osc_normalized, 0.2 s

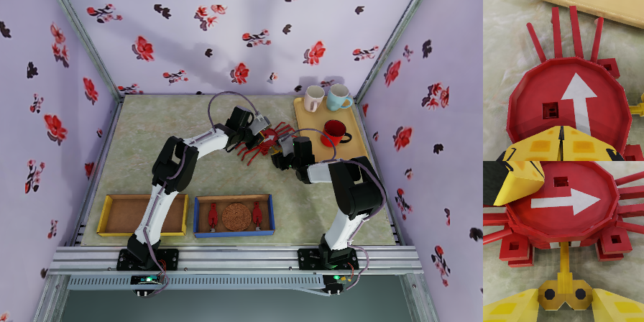R 403 -165 34, 69 38 -62, 48 -88 0, 37. L 473 -94 54, 36 -68 -64, -89 -46 -2, 0. Camera -174 2 949, 51 -1 -86, -1 -100 1

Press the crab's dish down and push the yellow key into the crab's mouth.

[0.040, 0.025, 0.000, 0.003, -0.002, -0.003, 0.44, 0.000, 0.000, 0.000, 0.000, 0.000, 0.000, 1.00]
